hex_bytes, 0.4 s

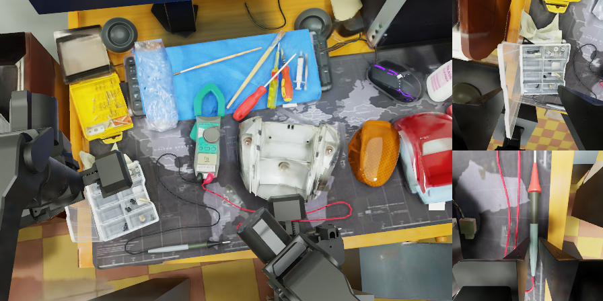R 121 737 34, 11 94 33, 12 32 -94, 10. L -238 633 95, 1 100 -1, 93 -1 36, 69. Camera 752, 0 96 27, 100 0 0

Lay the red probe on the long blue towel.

81D809732800800800F6B7FD92180B800800800318
